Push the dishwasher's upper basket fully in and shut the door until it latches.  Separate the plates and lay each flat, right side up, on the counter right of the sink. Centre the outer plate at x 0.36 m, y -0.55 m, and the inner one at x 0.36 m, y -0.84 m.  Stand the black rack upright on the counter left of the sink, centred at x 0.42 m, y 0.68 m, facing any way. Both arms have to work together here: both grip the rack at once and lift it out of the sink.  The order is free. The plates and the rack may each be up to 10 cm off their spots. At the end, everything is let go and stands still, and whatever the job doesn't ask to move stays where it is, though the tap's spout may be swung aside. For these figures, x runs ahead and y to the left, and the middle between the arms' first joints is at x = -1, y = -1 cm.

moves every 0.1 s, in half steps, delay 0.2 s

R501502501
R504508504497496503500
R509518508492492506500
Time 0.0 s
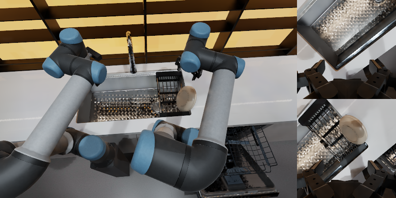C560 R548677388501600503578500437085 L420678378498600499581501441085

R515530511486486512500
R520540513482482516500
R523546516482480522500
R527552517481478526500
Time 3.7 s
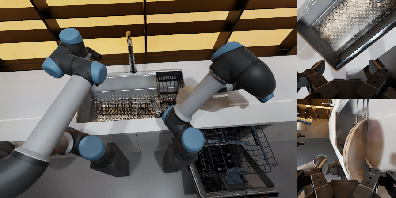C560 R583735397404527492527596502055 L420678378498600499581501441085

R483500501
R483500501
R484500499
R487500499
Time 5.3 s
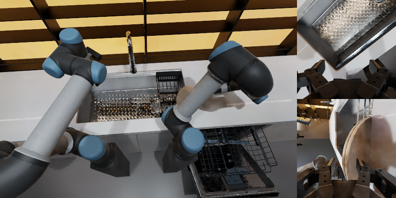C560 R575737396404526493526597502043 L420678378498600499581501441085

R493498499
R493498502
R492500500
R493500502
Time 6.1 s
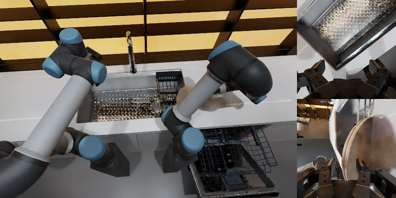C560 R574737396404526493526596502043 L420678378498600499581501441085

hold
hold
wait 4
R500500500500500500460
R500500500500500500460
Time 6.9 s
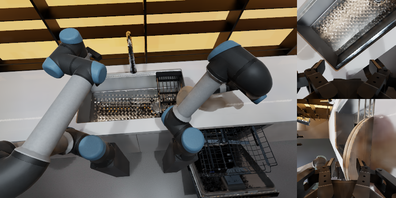C560 R574737396404527492527596502043 L420678378498600499581501441085

R500500500500500500460
R500500500500500500473
R500500500500500500487
R500500500500500500488
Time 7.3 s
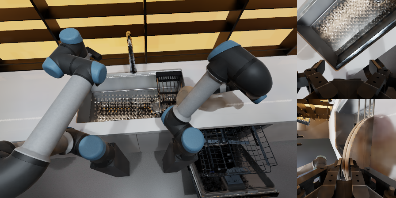C560 R574737396404527492527596502012 L420678378498600499581501441085

R500500500500500500488
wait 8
R501488501
R503476500
R504468501500500497490
R504468501
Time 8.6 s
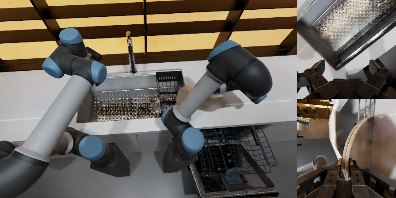C560 R574735396404527492526596502012 L420678378498600499581501441085

R507468501
R507466501
R509466503
R509472503
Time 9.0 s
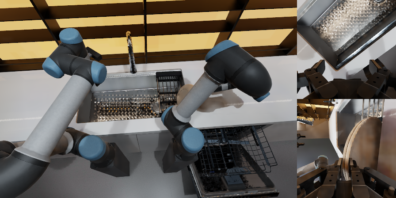C560 R574729396404528492527596502012 L420678378498600499581501441085

R509474503501500496490
R507472501503500491490
R506466503502500489490
R504466501501500490490
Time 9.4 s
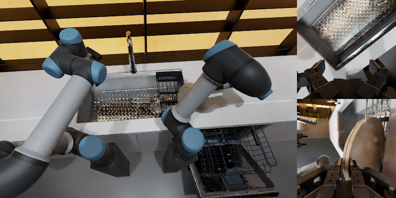C560 R575724396405530492529596502012 L420678378498600499581501441085

R504466501500500492490
R504468501501500490490
R506466503501500490490
R504472501503500491490
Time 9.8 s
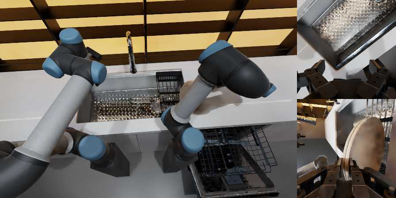C560 R575719396406534492534594503012 L420678378498600499581501441085

R504472501501500493490
R503472503501500490490
R503468503501500490490
R504468501501500490490
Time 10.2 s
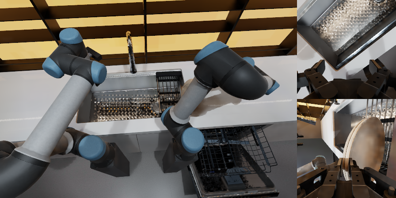C560 R575713396408540492539592503012 L420678378498600499581501441085

R504466501501500490490
R504466501502500489490
R503466503502500489490
R504472501501500490490
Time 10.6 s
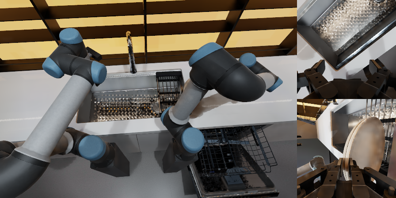C560 R575707396411546493546589504012 L420678378498600499581501441085

R503484503
R503494503
R503498503
R504498501
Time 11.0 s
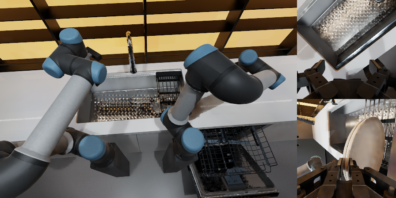C560 R575704396413550493549587504012 L420678378498600499581501441085

R504498501
R503498503
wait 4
R504502501501500484490
R509504503502500469490
R511504502504500457490
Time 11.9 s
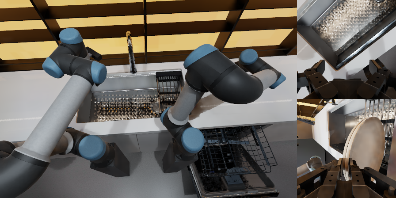C560 R576703397414551493551586504012 L420678378498600499581501441085

R510504504504502457490
R510506504503502456490
R509508503503500456490
R509512503503500456490
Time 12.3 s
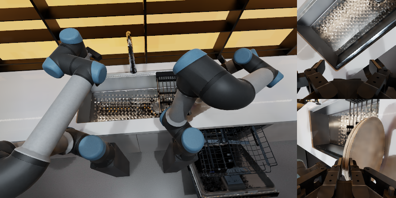C560 R578704397430571495571571506012 L420678378498600499581501441085

R509514503504500457490
R511520502504500457490
R511524502503500456490
R510528501503500456490
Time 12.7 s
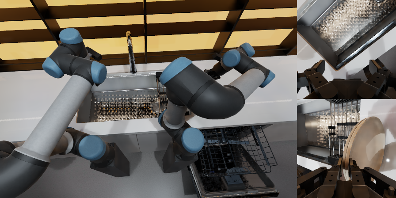C560 R581707398455589497589545507012 L420678378498600499581501441085

R510530501504500457490
R506522500503500473490
R507522501502500474490
R507526501502500472490
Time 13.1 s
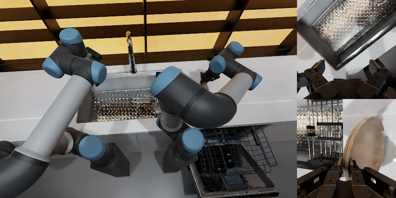C560 R584712399480598499598520508012 L420678378498600499581501441085

R506524500502500472490
R506524500502500474490
R507526501502500472490
R507528501502500472490
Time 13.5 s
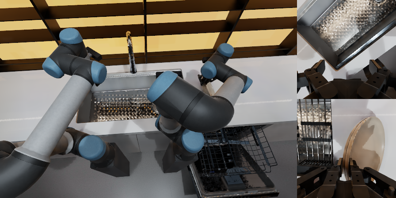C560 R585715399495600500600505507012 L420678378498600499581501441085

R508528500503500473490
R508530500502500474490
R508534500502500472490
R506526500501500482490
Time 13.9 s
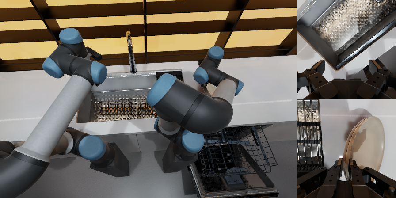C560 R587720400514599503599486507012 L420678378498600499581501441085

R506526500501500484490
R506528500501500482490
R507534498501500476490
R507530498501500479490
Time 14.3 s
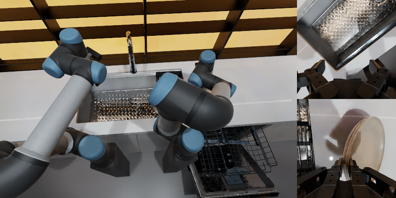C560 R589725400526596504596473507012 L420678378498600499581501441085

R507532498501500482490
R508532500502500480490
R507536498501500479490
R507534498501500479490
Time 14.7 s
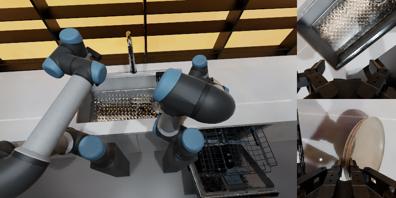C560 R591730401539592505592460506012 L420678378498600499581501441085

R507534498501500479490
R510532498501500479490
R507530498501500479490
R506528497501500482490
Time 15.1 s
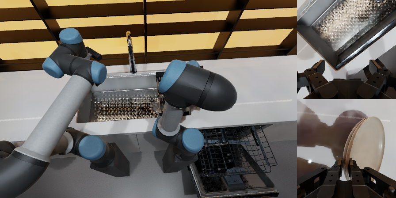C560 R593735401552585506585448506012 L420678378498600499581501441085

R503524497502500486490
R504522496501500487490
R503520497500500489490
R503520497500500489490
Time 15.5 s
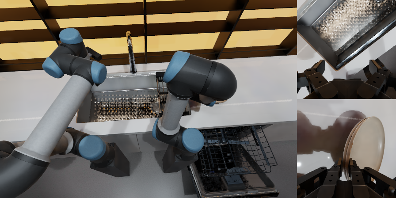C560 R594739401560579507579439505012 L420678378498600499581501441085

R503518497500500492490
R503518497500500492490
R503516497500500492490
R500514497500500492490
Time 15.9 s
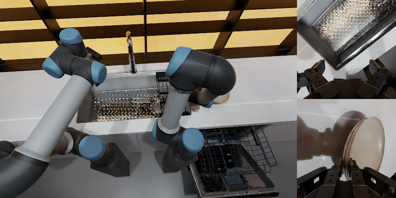C560 R595742402565575507575434505012 L420678378498600499581501441085

R500512497500500492490
R500510497
R500508497
R498508496
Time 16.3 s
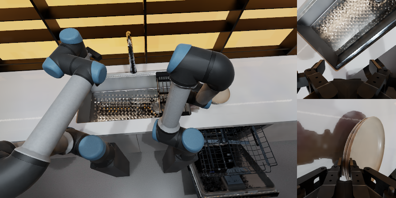C560 R596744402569572507572431504012 L420678378498600499581501441085

R498510496
R500510497500500497490
R500508497
R500506497
